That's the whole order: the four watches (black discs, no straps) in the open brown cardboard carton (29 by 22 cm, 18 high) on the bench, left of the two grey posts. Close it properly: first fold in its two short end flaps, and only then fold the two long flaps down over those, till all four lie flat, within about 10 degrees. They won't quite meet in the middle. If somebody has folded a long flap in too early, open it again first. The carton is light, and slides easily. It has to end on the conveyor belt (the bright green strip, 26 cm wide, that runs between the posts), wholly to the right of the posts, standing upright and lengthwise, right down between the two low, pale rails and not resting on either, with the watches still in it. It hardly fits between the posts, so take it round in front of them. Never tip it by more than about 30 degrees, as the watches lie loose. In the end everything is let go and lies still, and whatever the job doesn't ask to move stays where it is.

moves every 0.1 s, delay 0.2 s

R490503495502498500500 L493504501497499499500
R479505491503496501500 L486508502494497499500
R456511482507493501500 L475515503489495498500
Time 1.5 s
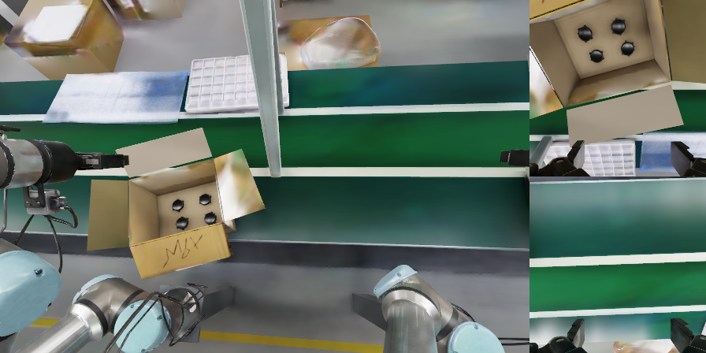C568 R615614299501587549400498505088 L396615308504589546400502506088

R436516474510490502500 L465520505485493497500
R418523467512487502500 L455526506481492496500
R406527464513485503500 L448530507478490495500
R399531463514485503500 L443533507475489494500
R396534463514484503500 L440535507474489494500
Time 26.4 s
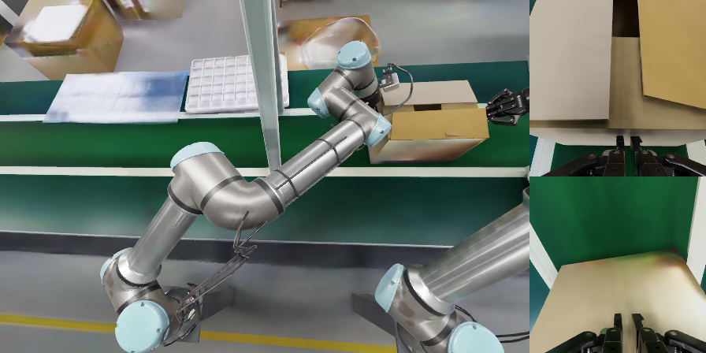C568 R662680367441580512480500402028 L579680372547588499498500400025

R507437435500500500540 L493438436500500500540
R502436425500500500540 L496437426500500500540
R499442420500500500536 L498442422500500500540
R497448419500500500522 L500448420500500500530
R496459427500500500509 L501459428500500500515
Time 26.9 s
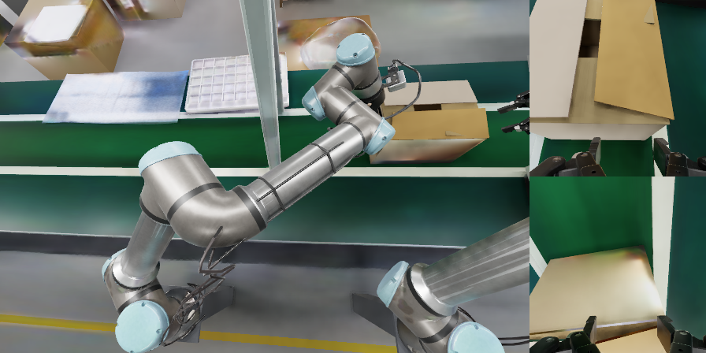C568 R664663350441580512480500402078 L575663355547588499498499400073

R496468436500500500507 L501468437500500500508
R496478453 L501478454500500500505
R497485466 L500486467
R498491479 L500491480
R499495488 L500495489
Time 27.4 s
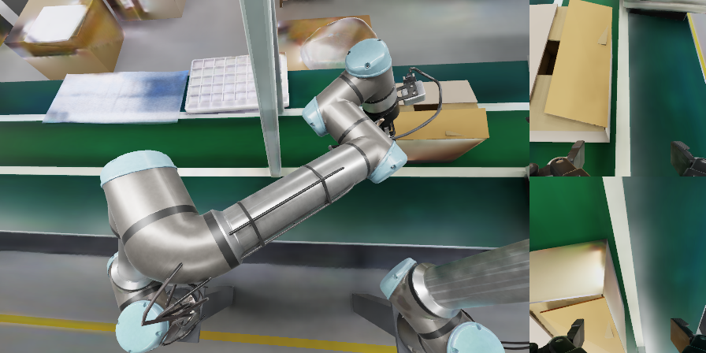C568 R663652331441580512480499402088 L575653336547589498498499400088

R499497493 L500497495
R499498496 L500498498
R500499498
hold
hold
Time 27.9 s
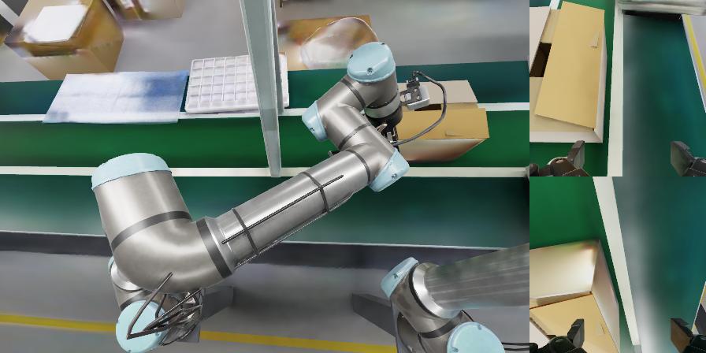C568 R662651328441580512480499402088 L575652333547589498498499400088

hold
hold
hold
hold
hold
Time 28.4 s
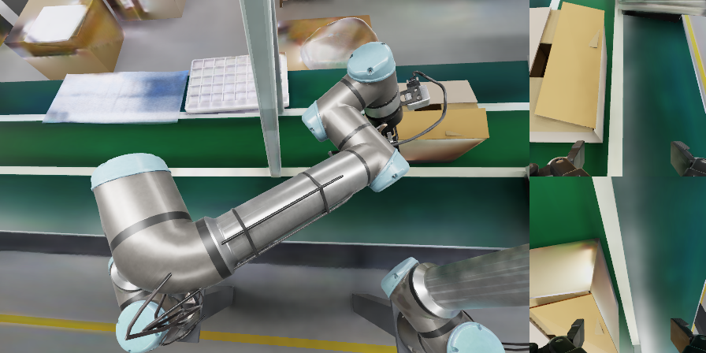C568 R662651328441580512480500402088 L575651333547588499498499400088

hold
hold
hold
hold
hold
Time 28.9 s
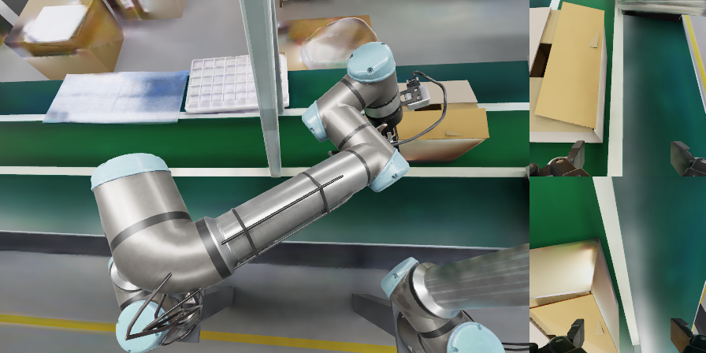C568 R662651328441580512480500402088 L575651333547588499498499400088

hold
hold
hold
hold
hold
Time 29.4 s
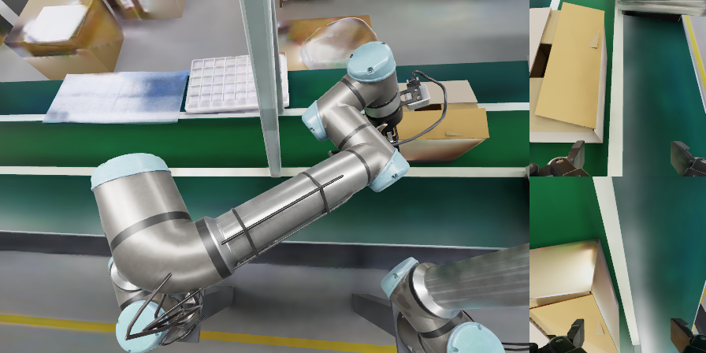C568 R662651328441580512480500402088 L575651333547588499498500400088

done
